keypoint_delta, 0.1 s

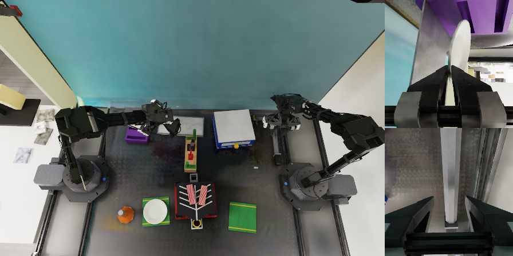R 400 980 453, -1 97 -25, 100 -1 -6, 39. L -219 914 496, -64 70 31, -34 11 -93, 2. Camera 1034, 1 90 44, 100 -1 0

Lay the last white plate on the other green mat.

R500500500495500501504500500 L505491496504503499501504491
